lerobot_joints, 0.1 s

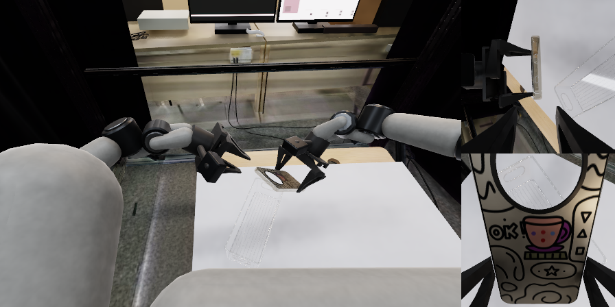R joints -48 47 -60 -86 11 -18 -77, 438 -97 186, -37 52 -77, 82 57 -1, 79. L joints -13 58 -21 -123 -13 -44 -55, 410 33 279, -3 -82 -57, -35 54 -76, 35. Torso joints 520. Base. Camera 64 59 665, 70 0 -72, 0 -100 0
{"right_j1.pos": -48.1, "right_j2.pos": 47.3, "right_j3.pos": -59.8, "right_j4.pos": -86.4, "right_j5.pos": 10.7, "right_j6.pos": -17.6, "right_j7.pos": -77.0, "right_grip.pos": 88, "left_j1.pos": -12.8, "left_j2.pos": 57.6, "left_j3.pos": -21.2, "left_j4.pos": -123.1, "left_j5.pos": -13.2, "left_j6.pos": -44.2, "left_j7.pos": -54.7, "left_grip.pos": 39, "t1.pos": 520.0, "forward.pos": 0.0, "left.pos": 0.0, "turn_left.pos": 0.0}

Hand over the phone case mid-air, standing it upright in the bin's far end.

{"right_j1.pos": -48.1, "right_j2.pos": 47.3, "right_j3.pos": -59.8, "right_j4.pos": -86.4, "right_j5.pos": 10.7, "right_j6.pos": -17.6, "right_j7.pos": -77.0, "right_grip.pos": 80, "left_j1.pos": -12.5, "left_j2.pos": 57.6, "left_j3.pos": -21.2, "left_j4.pos": -123.1, "left_j5.pos": -13.2, "left_j6.pos": -44.2, "left_j7.pos": -54.6, "left_grip.pos": 39, "t1.pos": 520.0, "forward.pos": -0.2, "left.pos": -0.2, "turn_left.pos": 0.0}
